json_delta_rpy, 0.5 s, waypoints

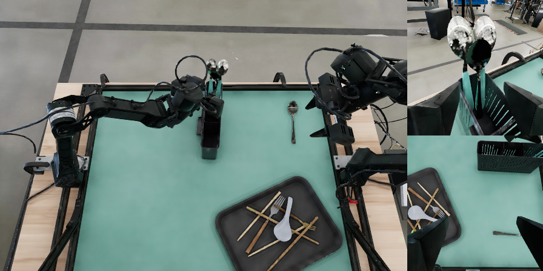R 78 -266 296, -1 53 -85, 100 0 -2, 80. L 273 9 154, 75 -53 -40, -54 -84 11, 50. Camera -298 21 1016, 42 0 -91, 0 -100 -1

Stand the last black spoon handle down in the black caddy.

{"right": {"position": {"x": -0.1, "y": -0.1, "z": 0.1}, "rotation": {"roll": 0.0, "pitch": 0.0, "yaw": 0.1}}, "left": {"position": {"x": -61.7, "y": 134.8, "z": 65.2}, "rotation": {"roll": 11.0, "pitch": 5.6, "yaw": -23.3}, "grip": 0.63}}
